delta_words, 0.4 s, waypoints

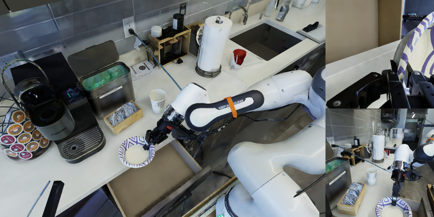R -68 759 403, -61 67 -42, -57 -74 -36, 14. Camera 1021, 0 77 63, 100 0 0

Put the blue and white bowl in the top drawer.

R right 3 down 1 near 92 tipaway 3 ccw 5 tipright 2 close 1
